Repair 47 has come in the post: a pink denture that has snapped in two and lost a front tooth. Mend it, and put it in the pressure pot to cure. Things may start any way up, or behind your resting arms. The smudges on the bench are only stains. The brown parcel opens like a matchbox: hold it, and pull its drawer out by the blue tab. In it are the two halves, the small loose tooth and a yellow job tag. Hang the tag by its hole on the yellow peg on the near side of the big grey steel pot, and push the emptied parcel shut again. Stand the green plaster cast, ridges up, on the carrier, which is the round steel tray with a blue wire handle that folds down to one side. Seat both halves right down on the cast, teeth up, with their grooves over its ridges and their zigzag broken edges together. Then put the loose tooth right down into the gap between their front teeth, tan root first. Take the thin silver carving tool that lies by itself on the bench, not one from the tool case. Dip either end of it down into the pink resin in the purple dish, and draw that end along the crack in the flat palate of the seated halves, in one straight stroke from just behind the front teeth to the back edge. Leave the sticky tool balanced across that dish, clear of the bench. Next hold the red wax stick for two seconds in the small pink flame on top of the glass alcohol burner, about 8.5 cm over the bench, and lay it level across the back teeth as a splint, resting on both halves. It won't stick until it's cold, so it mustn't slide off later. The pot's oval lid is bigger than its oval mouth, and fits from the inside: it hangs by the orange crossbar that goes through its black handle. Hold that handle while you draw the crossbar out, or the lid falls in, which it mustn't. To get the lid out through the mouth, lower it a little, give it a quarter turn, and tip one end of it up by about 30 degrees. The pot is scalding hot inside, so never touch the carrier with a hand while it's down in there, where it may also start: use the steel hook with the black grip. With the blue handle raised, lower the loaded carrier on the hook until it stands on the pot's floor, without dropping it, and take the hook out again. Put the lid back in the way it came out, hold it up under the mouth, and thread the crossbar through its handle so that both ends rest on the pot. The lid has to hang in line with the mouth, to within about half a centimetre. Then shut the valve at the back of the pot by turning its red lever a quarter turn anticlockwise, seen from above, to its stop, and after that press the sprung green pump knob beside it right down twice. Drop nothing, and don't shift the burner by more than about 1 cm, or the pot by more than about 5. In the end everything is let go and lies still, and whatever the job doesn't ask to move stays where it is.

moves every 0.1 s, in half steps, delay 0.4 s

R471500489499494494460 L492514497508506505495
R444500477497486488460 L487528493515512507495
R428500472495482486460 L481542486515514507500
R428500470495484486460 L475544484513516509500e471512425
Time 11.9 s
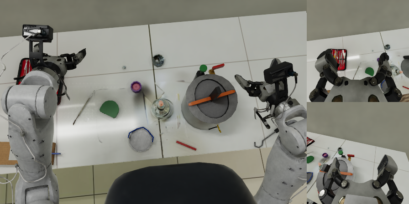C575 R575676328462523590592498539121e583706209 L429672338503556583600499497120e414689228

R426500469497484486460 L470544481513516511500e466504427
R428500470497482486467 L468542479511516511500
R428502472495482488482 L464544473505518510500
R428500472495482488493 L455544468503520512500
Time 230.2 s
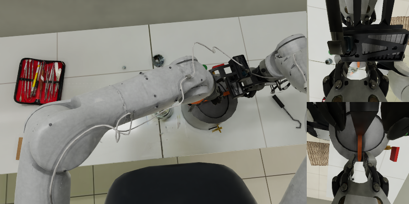C575 R566707314452586484469500595024e581598268 L553690310553583517530500405038e456606262

R516480524500522500500 L451480488
R512486521500520500500 L449494487
R508488523500524500500e480494502 L433504486
R508486525500524498500e474494504 L420506491
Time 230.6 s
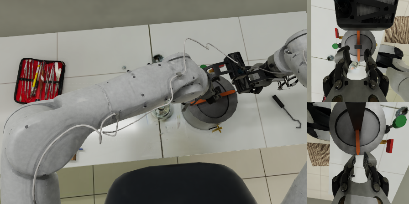C575 R570702317451586487475500597024e583597267 L546682309553583517530500405038e450601261

R506492521498524496487 L421508489
R502496520498524498487 L421508487
R498494518498524498491 L421508489
R494498518500524498500 L421508489
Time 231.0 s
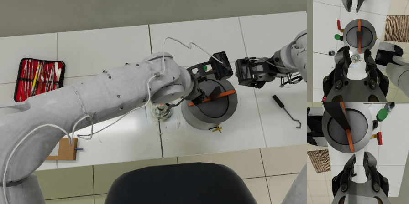C575 R572699323448586496491499600024e582596266 L535679307553583517530500405038e439596258

R488500517500524498500 L421510487
R489502515498524498500 L423510489
R485504513498524498500 L423508489e438504474
R481510512498524498500 L421508489e438506472
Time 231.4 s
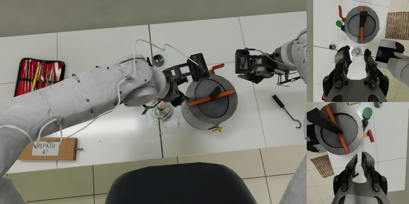C575 R571697327449586505509499600011e578595266 L520679306553583517530500404038e427594255

R479512510496524498500 L423508487
R479512510496524498489 L423510487
R479510510498524498489 L423508487
R481510508498522498500 L429508488
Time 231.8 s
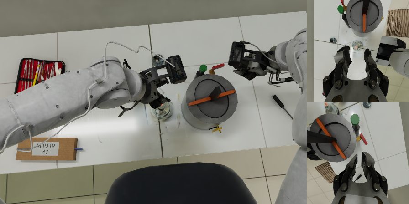C575 R568697332451586514526499596011e571594267 L506679304553583517529501404038e416593250

R490508503498514498500e494494495 L453506492
R498506498e516492495 L461508492
L461508490
L461510490
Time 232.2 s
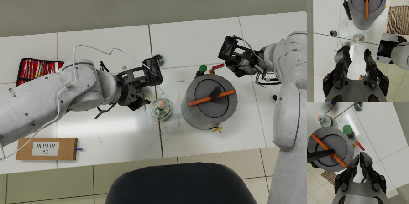C575 R562699335454586522543500590000e563594267 L491679303553583517530500404038e405594243

L469508491
Re520494496 L475508492
Re527492494 L477508492
L479510492
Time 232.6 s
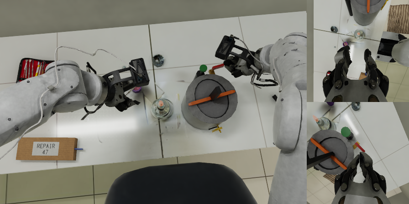C575 R562700335456587523546500589000e563593267 L484679302553583517530500405039e400595239

L481510492
L481508492
L480508494
Re518496496 L486508495
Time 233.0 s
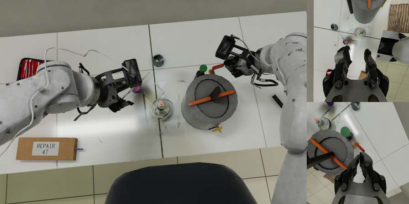C575 R562700335456587523547500588000e566593266 L480679302553583517530500405038e397596237

Re518496498 L492510495
L494508495
L495508493
L495510493
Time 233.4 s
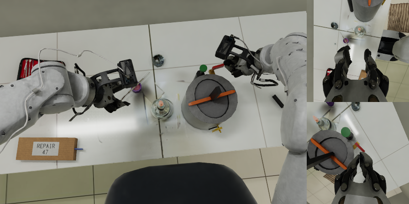C575 R562700335456587523547500589000e566592266 L477679301553583517530500405038e396596235

L495510493
L494510495
L494508495
L496508496
L496510496
L494510495
L494508495
L494508495
L496510496
L496510496
L494508495
L494508495
L496510496
L496510496
L494508495
L494508495
L496510496
L496510496
L494508495
L494508495
R500512500 L496510496
R500526500 L496510496
R500534498 L494508495
R500534498e525516510 L494508495
R499520514e529516509 L496510496
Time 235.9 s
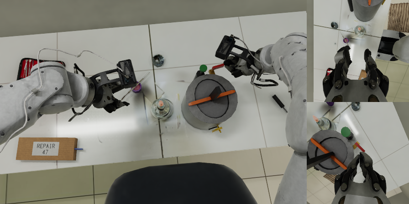C575 R562700335456587523547500589000e568592266 L477679301553583517530500405039e396596235

R496506528 L496510496
R491498535 L494508495
R489500533 L494508495
R481502528 L496510496
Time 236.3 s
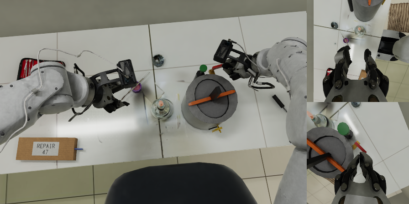C575 R562706335456587523546500589000e570595267 L477679301553583517530500405038e396596235

R478502522e511512507 L496510496
R483502513e520508502 L494508495
R483500511 L494508495
R483498509 L496510496
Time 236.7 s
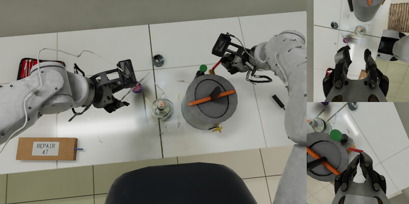C575 R560706341456587523547500588000e572598269 L477679301553583517530500405038e396596235

R483500509 L496510496
R488500505e512504501 L494508495
R488500503e516502499 L494508495
R484498503 L496510496
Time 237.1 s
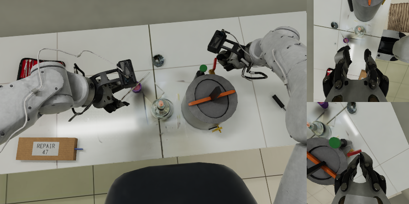C575 R557706343456587523547500588000e573599270 L477679301553583517530500405038e396596235

R482498504 L496510496
R486500503 L494508495
R492500501 L494508495
R492500499e512502499 L496510496
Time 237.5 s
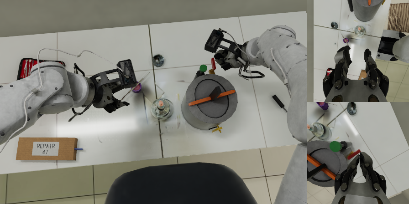C575 R555707344456587523547500588000e574600270 L477679301553583517530500405039e396596235

R492500499e512502499 L496510496
R492498499 L494508495
R492500499 L494508495
R492500499 L496510496
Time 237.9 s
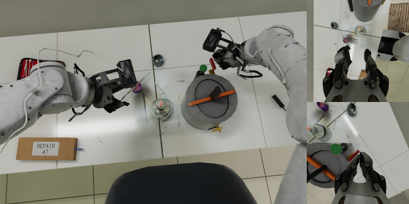C575 R554706345457587524547499588000e574599270 L477679301553583517530500405039e396596235

R492500499 L496510496
R492500499 L494508495
R492500499 L494508495
R492500499 L496510496
R492500499 L496510496
R492500499 L494508495
R492500499 L494508495
R492500499 L496510496
R492500499 L496510496
R492500499 L494508495
R492500499 L494508495
R492500499 L496510496
R492500499 L496510496
R492500499 L494508495
R492500499 L494508495
R492500499 L496510496
R492500499 L496510496
R492500499 L494508495
R492500499 L494508495
R496476500 L496510496
R502454502 L496510496
R496444498 L494508495
R493448491e523468472 L494508495
R472472471e522470474 L496510496
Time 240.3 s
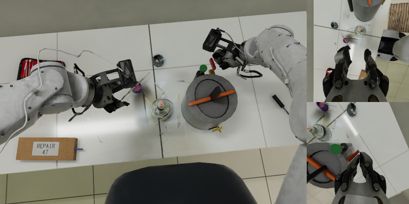C575 R554706344457587523547500588000e576599269 L477679301553583517530500405039e396596235

R453488464 L496510496
R446502453 L494508495
R453502460 L494508495
R468500473 L496510496
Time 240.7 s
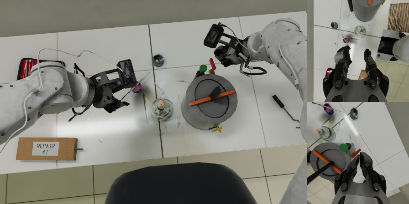C575 R553697343457587523547499588000e577594266 L477679301553583517530500405039e396596235

R485512489e510502501 L496510496
R496524498e515514509 L494508495
R500522496 L494508495
R500520498 L496510496
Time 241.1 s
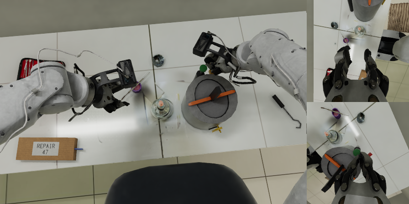C575 R544697335456587523547500589000e576589262 L477679301553583517530500405039e396596235

R500522500 L496510496
R500524500 L494508495
R500514500 L494508495
R500512500 L496510496
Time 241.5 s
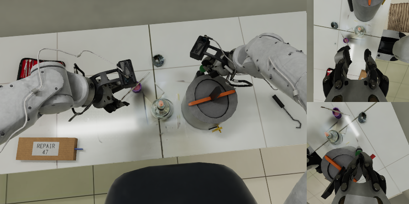C575 R543700334456587523546500589000e577590263 L477679301553583517530500405039e396596235

R500516500 L496510496
R500518498 L494508495
R500518498 L494508495
R500516500 L496510496
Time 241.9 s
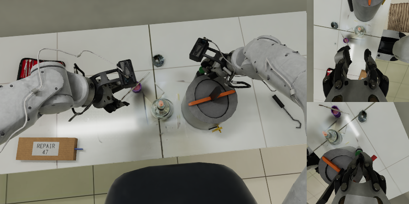C575 R543703334456587523546500589000e577592264 L477679301553583517530500405039e396596235

R500510500 L496510496
R500508498 L494508495
R500508496 L494508495
R500508496 L496510496
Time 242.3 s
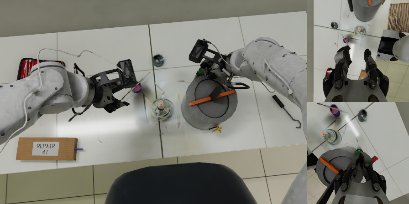C575 R542705335456587524547499589000e577593265 L477679301553583517530500405039e396596235

R502508496 L496510496
R502508496 L494508495
R500508496 L494508495
R500508496 L496510496
R502508496 L496510496
R502508496 L494508495
R500508496 L494508495
R500508496 L496510496
R502508496 L496510496
R502508496 L494508495
R500508496 L494508495
R500508496 L496508496
R502508496 L496510496
R502508496 L494510495
R500508496 L494508495
R500508496 L496508496
R502508496 L496508496
R502508496 L494510495
R500508496 L494510495
R500508496 L496508496
R502508496 L496508496
R502472496 L494508495
R500434496 L494508495
R500446498 L496510496
R502482500e511492491 L496510496
R504502496e510502501 L496508496
L494508495
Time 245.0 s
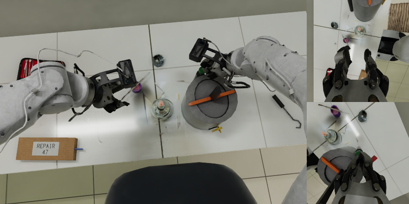C575 R542701335456587523546500589000e578592264 L477679301553583517530500405039e396596235

R500516500 L494508495
R500528502 L496510496
R500532500 L496510496
R500518500 L496508496
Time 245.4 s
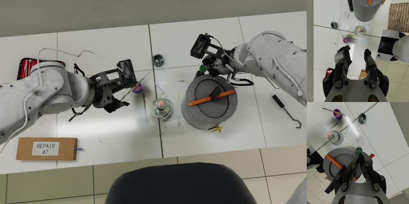C575 R543697334456587523547500589000e579589262 L477679301553583517530500405039e396596235

R500516500 L494508495
R502516500 L494508495
R502518500 L496508496
R502518500 L496510496
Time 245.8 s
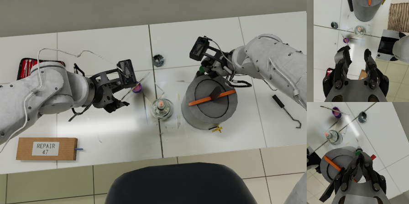C575 R542701334456587523546500589000e579591263 L477679301553583517530500405039e396596235

R502520500 L494510495
R502520500 L494508495
R502512498 L496508496
R502508498e510506503 L496508496
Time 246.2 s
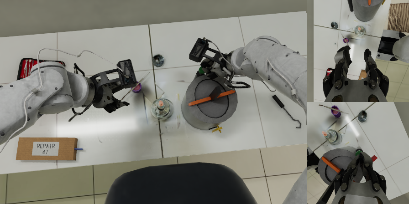C575 R542703334456587523546500589000e579592264 L477679301553583517530500405039e396596235

R502508496e510506503 L494508495
R502508496 L494510495
R502508496 L496510496
R502508496 L496508496
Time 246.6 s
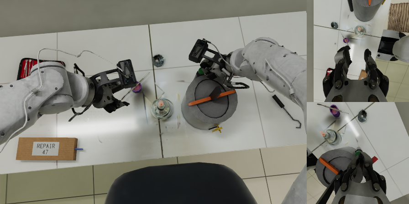C575 R542705335456586524546499589000e579593265 L477679301553583517530500405039e396596235

R502508496 L494508495
R502508496 L494508495
R502508496 L496508496
R502508496 L496510496
R502508496 L496510496
R502508496 L494508495
R502508496 L494508495
R502508496 L496508496
R502508496 L496508496
R502508496 L496510496
R502508496 L496510496
R502508496 L494508495
R502508496 L494508495
R502508496 L496508496
R502508496 L496508496
R502508496 L496510496
R502508496 L494510495
R502508496 L494508495
R502508496 L496508496
R502472496 L496508496
R502436496 L496510496
R516410505 L496510496
R533406511e536470459 L494508495
R548400522502502500540e548478460 L496508496
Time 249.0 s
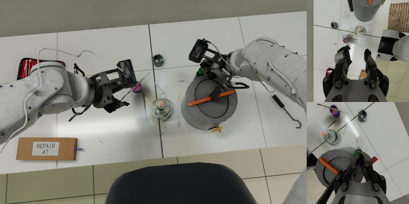C575 R542705335456586524546499589000e580594265 L477679301553583517530500405039e396596235

R548396524504500502540 L496508496
R528436519504500502531 L496508496
R513478511502502500511 L496510496
L494510495
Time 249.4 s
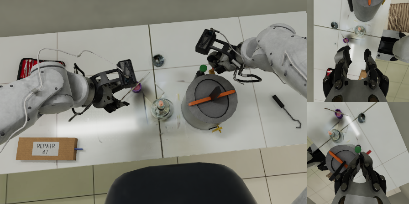C575 R547688335456587522546501589005e583587258 L477679301553583517530500405039e396596235

L496508496
L496506496
L496506496
L496508496
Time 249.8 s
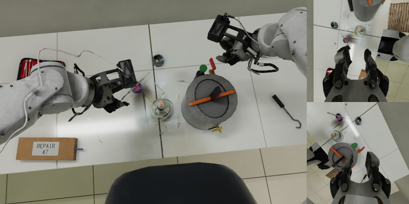C575 R551678337455586523546500589039e587585254 L477679301553583517530500405039e396596235

L498506496
L498506496
L496506496
L496506496
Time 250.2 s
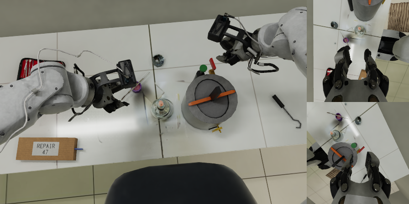C575 R551678338456587523546500589039e587585254 L477679301552583517530500405039e396596235

L498506496
L498506496
L496506496
L496506496
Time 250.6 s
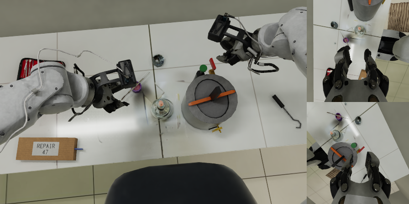C575 R551678338456587523546500589039e587585254 L477679301552583517530500405039e396596235

L498506496
L498506496
L496506496
L496506496
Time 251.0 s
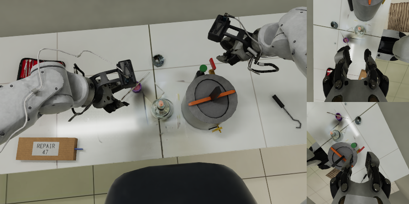C575 R551678338456587523546500589039e587585254 L477679301552583517530500405039e396596235

L498506496
L498506496
L496506496
L496506496
L498506496
L498506496
L496506496
L496506496
L498506496
L498506496
L496506496
L496506496
L498506496
L498506496
L496506496
L496506496
done
